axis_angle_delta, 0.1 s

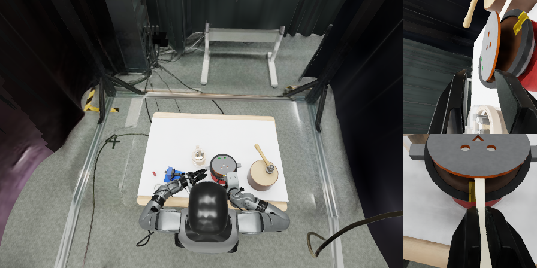R 228 -99 149, 70 15 -70, 17 -98 -3, 7. L 262 15 173, 46 -88 -13, -36 -5 -93, 26. Camera -124 22 1224, 50 1 -87, 2 -100 0

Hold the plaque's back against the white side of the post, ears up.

right position: 0.2 0.1 0.8; rotation: 0.59 0.65 -0.48 0.4; gripper: 0.0
left position: 0.5 -1.3 -1.0; rotation: 0.60 0.79 -0.09 1.2; gripper: 2.6
